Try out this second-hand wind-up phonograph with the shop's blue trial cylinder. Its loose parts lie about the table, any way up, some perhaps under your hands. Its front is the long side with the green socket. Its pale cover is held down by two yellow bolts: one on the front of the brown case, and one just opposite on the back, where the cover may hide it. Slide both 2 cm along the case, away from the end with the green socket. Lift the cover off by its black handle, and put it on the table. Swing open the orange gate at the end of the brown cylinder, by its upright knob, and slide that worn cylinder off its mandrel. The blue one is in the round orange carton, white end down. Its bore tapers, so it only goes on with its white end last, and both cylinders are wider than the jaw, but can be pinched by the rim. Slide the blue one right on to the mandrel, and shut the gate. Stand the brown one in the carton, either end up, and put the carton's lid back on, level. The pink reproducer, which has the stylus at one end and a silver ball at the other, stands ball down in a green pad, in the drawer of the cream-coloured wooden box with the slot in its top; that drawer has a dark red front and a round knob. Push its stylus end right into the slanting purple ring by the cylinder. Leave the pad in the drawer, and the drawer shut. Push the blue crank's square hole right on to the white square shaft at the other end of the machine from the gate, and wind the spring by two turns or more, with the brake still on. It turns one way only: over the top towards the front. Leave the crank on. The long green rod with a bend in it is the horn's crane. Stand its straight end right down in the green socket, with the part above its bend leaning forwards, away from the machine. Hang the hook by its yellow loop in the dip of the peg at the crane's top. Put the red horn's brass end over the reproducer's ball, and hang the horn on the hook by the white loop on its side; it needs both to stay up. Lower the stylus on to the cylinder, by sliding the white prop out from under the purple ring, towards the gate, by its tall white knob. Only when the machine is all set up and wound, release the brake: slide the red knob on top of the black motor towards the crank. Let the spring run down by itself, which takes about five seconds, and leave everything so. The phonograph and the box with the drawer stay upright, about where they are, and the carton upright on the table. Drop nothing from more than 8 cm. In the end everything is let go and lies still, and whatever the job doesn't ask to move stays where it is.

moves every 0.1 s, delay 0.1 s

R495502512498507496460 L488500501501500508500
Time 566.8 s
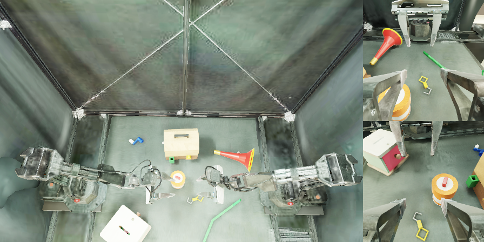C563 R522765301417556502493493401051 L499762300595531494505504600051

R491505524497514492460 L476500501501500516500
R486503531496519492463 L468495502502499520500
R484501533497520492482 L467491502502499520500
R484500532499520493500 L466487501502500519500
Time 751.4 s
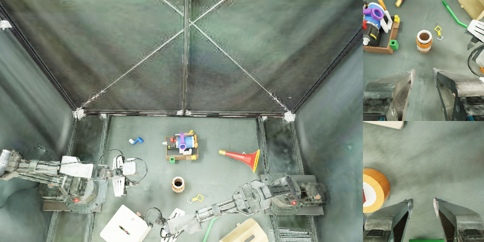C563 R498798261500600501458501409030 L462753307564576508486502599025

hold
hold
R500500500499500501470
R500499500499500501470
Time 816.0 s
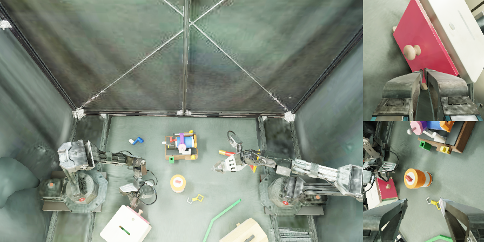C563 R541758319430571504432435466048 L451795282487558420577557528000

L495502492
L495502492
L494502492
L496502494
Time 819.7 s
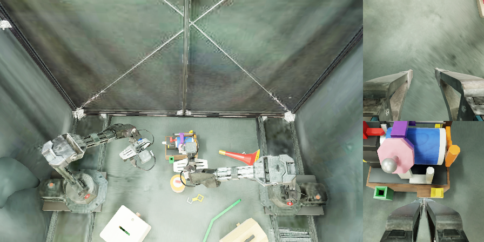C563 R514787340496580559400499494000 L452795337507591460575522562033

R498498506506502500500 L502500539510495497500
R497498506504501501500 L501501539509495497500
R498500508 L500502545511495497500
R498502510 L499502550512494497500
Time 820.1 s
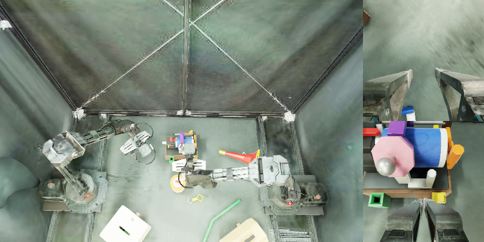C563 R514790342499577563400501497000 L453797349510595470573513567033

R499499509 L499500540510495498500
R501496507 L498500535508495498500
R501493504 L498500533508495498500
R501492502 L497499533508496499500
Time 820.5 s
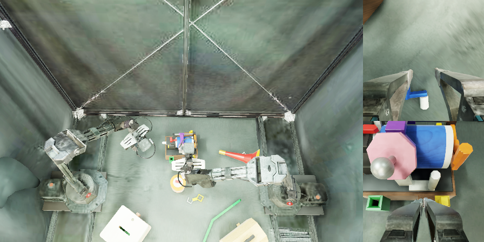C563 R513792343499577563400501497000 L452798359513597479571506570033

R501492503 L497499529507496499500
R501492502 L498499526506496499500
R501493502 L498498524505496498500
R501494501 L498497522505496498500
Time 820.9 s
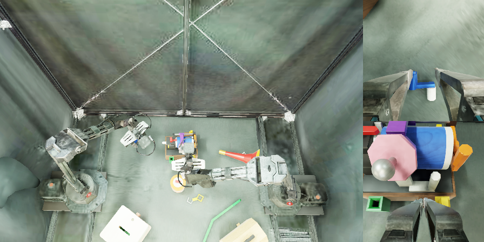C563 R513792344499577564400501497000 L451799364513598484570502571033

R501494501 L498497522505496498500
R500495500 L498498522505497499500
R500497500 L498498521504497499500
L498497518504497499500
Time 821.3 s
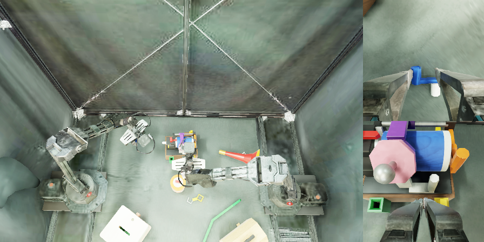C563 R513791344498576564400500497000 L451800367514598487569500572033

L499496516503497499500
L498496514503497499500
L499496513503497499500
L499496512502497499500
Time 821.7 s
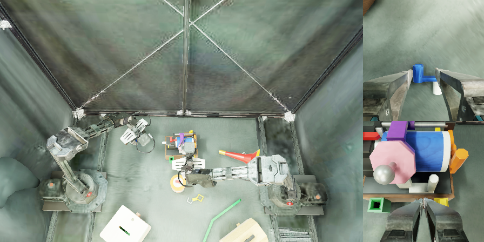C563 R513791344498576564400500497000 L451800368514598488569499572033

L499496512502497499500
L499497510502497499500
L499498507
L500498504
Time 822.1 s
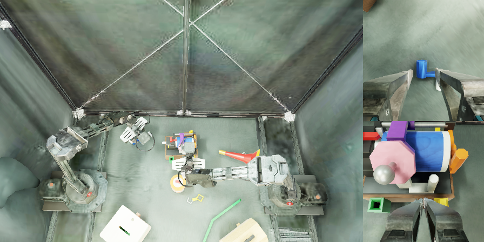C563 R513791344498576564400500497000 L450799371515598490568497573033

hold
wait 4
L501502499
L503504499500501500500
L502504498
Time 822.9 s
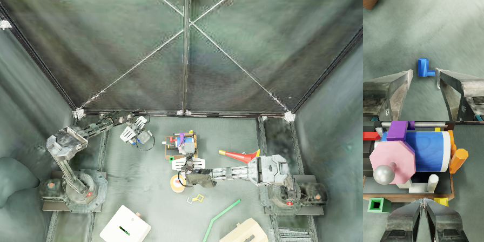C563 R513791344498576565400500497000 L450799372515598491567497574033

L503503497
L502502498
L501502499
L501502498
L501501499
L501501499
L501501499
L502502498
L503503497
L504507496
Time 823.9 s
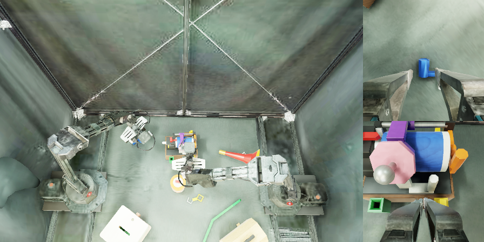C563 R513791344498576565400500497000 L451800372515598491567497574033

L504510495
L503511495
L501508495
L499508494
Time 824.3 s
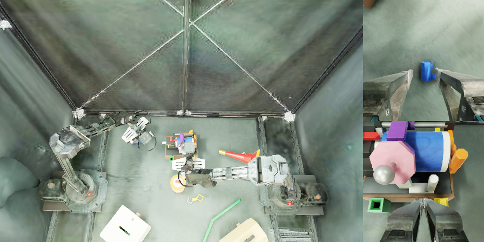C563 R513791344498576565400500497000 L452802372516598492567496574033

L498510495
L498512495
L498511495
L498507495
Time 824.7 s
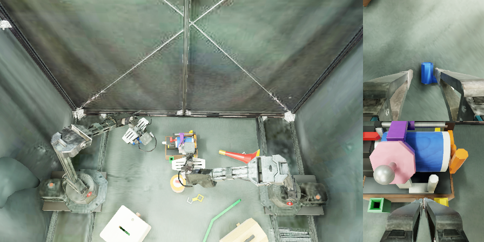C563 R513791344498576565400500497000 L452805372516598492567496574033

L498504494
L498504494
L498503494
L499503495
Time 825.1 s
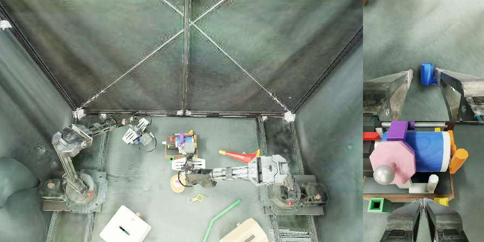C563 R513791344498576565400500497000 L452806372515598491567496574033

L499502496
L500501497
hold
hold
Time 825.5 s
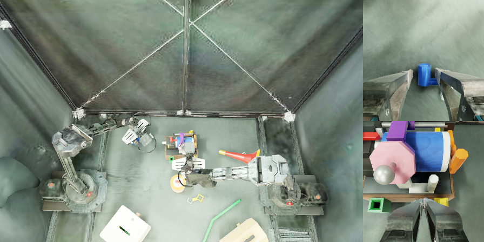C563 R513791344498576565400500497000 L452806371515598491567497574033

hold
hold
L500500501500500500467
L500500500500500500467
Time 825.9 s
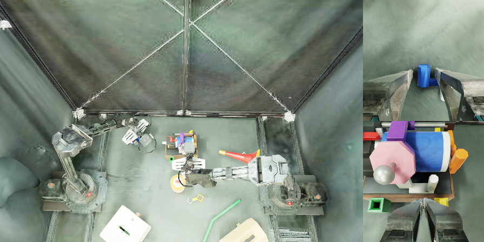C563 R513791344498576565400500497000 L452806371515598491568497574026

L500500500500500500482
L500500500500500500483
L500500500500500500483
L500500500500500500483
hold
R500503500 L499487500
R500506500 L500474500
R500508500 L502467501501496500490
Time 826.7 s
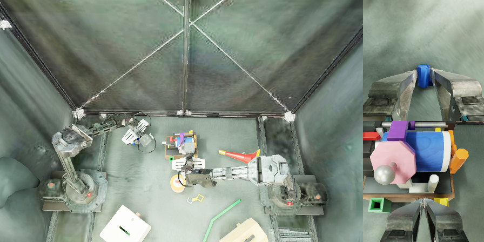C563 R513791344498576564400499497000 L451805370514598489568499573018

R501511500 L505464504503492500490
R502514500 L513469500503486500490
R502515500 L520473497503481500490
R502518500 L527475492502479499490
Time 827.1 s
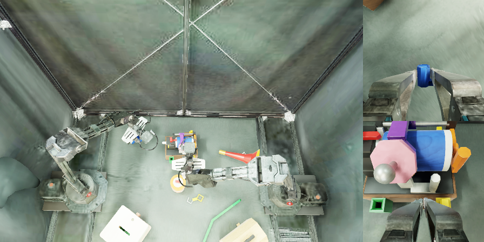C563 R513791344496576565400498497000 L452797369513599490557500582018

R502518500 L530474491503479498490
R503514500 L532474490503479497490
R503512500 L533474490502479497490
R504513499 L523480496502487497490
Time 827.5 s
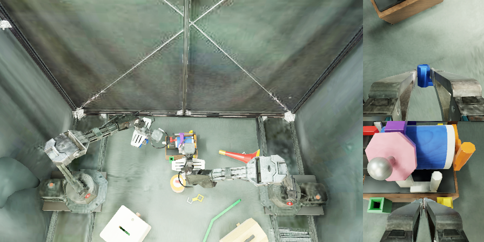C563 R512793344496576565400497497000 L462791364514599494532501595018

R504512500 L521482497502488497490
R504513499 L520482498502486497490
R504513500 L522481497502487497490
R504512499 L516484499503492498490
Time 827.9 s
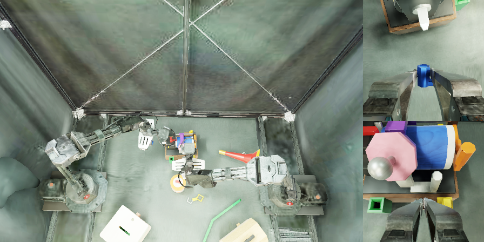C563 R512793344496576565400497497000 L468788361515599496515502599018

R504512500 L514486501503493498490
R504512499 L513486502502493497490
R504512499 L514487500502493497490
R504512499 L513488500502494498490
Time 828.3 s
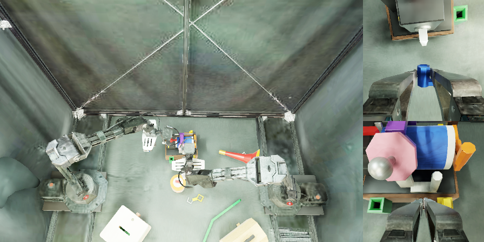C563 R512793344496576565400497497000 L472786359516599498506501600018

R504512499 L512488501502494498490
R503511499 L512489502502494497490
R504512499 L511490501502494498490
R504512499 L510491502502496498490
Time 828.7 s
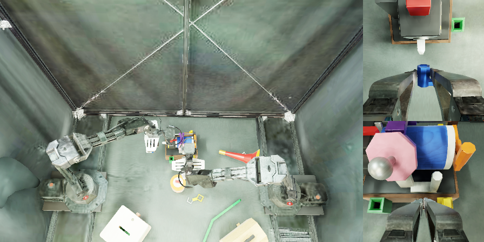C563 R512793344496576565400497497000 L475784358516599499499501600018

R504512499 L508492503502498498490
R504512499 L506494503
R504512499 L505494504
R504512499 L504494505
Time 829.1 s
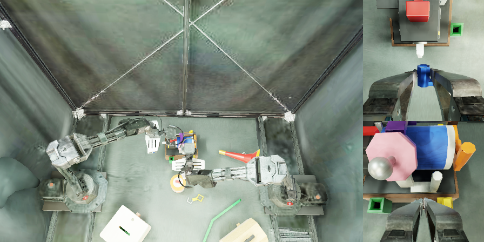C563 R512793344496576565400497497000 L476784357516599500497501600018

R503512499 L504494505
R503512499 L504494505
R504512499 L503495504
R504512499 L502497502
R504512499 L501498502
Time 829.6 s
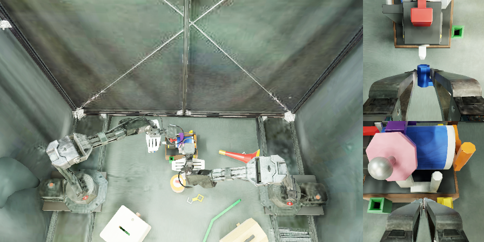C563 R512793344496576565400497497000 L477783358517599501496500600018

R503511499
R504512499
R504512499
R504512499
R504512499 L503500500
R504512499 L505499501
R504512499 L506500500
R504512499 L504502499
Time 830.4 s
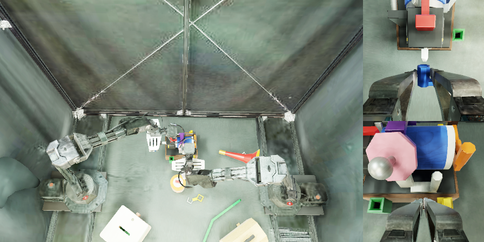C563 R512793344496576565400497497000 L478782359518598502496499600018

R503511499 L502503498
R503511499 L501503498
R504512499 L501503498
R504512499 L501503498
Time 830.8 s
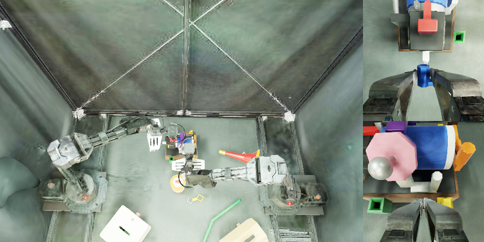C563 R512793344496576565400497497000 L478782359518598502496499600018

R504512499 L500502498
R504512499
R503511499 L501501500
R504512499 L503501500
R504512499 L506500500
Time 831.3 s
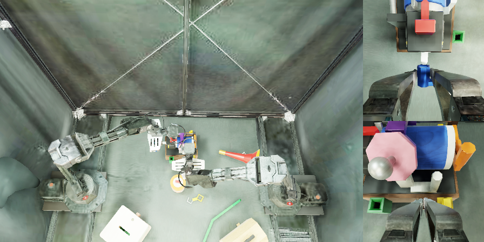C563 R512793344496576565400497497000 L479782359518598501496499600018

R504512499 L508500499
R504512499 L507499500
R504512499 L507499500
R504512499 L507499500
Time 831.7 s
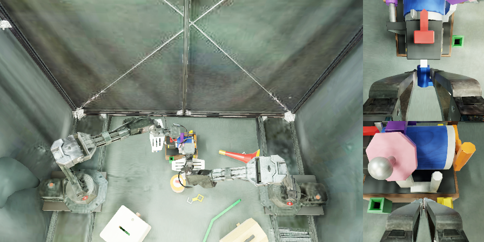C563 R512793344496576565400497497000 L481782358517598501496499600018

R503511499 L506500500
R504512499 L504499501
R504512499 L504500501
R504512499 L505499501
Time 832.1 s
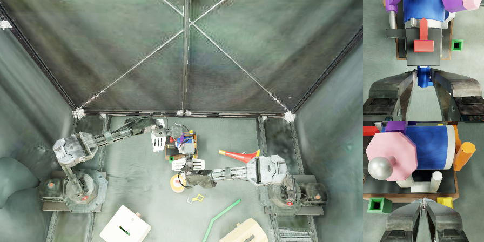C563 R512793344496576565400497497000 L483782358517598501496499600018

R504512499 L505500500
R503512499 L504500501
R504512499 L506499501
R504512499 L505499501
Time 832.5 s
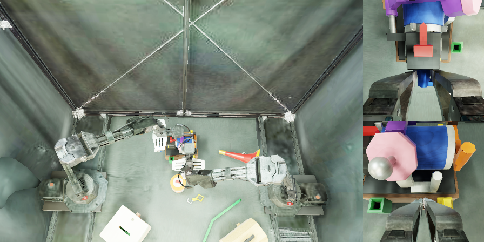C563 R512793344496576565400497497000 L484782358517599501496500600018

R504512499 L500500500500500500490
R504512499
R504512499
R503511499
R503511499 L500500500500500500514
R504512499 L500500500500500500513
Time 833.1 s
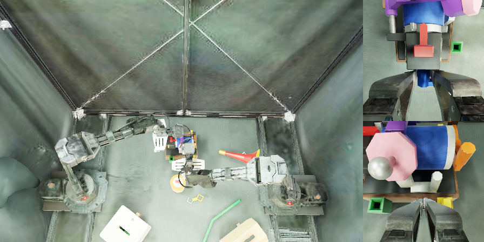C563 R512793344496576565400497497000 L484782358516599501496500600019

R504512499 L500500500500500500510
R504512499
R504512499
R504512499
R504512499
R504512499
R504512499
R504512499
R504512499
R504512499 L498488500
R504512499 L496475500
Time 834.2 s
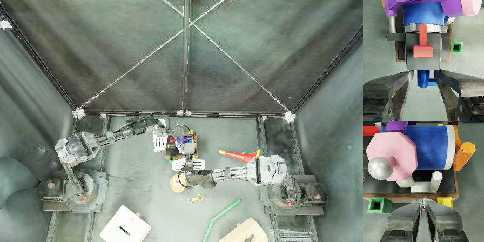C563 R512793344496576565400497497000 L484782358516599501496500600030

R504512499 L489473491500500491500
R504512499 L483473483501501483500
R503511499 L477486480501500482500
R504512499 L476498481500499485500
